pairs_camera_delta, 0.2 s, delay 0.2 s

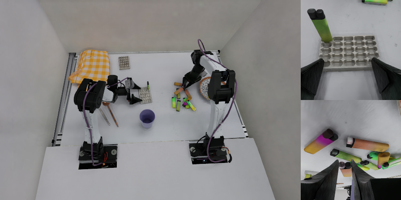R 231 -91 1040, -17 54 83, 60 72 -35, 22. L -69 -42 1026, 97 -4 24, 15 88 -46, 90. Camera 917, 2 -47 -88

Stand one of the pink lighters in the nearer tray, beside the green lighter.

R: position x=+2 y=-10 z=-37 rotation rx=-1.3 ry=+0.1 rz=-0.1 grip=-13 | L: position x=-2 y=+8 z=+7 rotation rx=-1.5 ry=-1.2 rz=+0.0 grip=-1
